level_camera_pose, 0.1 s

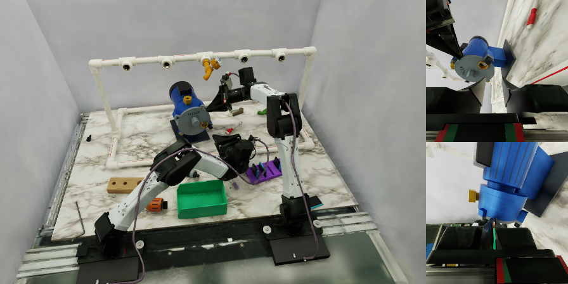R -12 691 921, -96 28 7, 29 89 36, 0. L 20 794 830, -28 6 96, 23 97 1, 40. Camera 886, 0 70 72, 100 0 0
R497673480404528507529589536000 L505699457472506596523597501040

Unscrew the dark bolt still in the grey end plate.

R496675479405530506530589535000 L503694461467502594525597507040
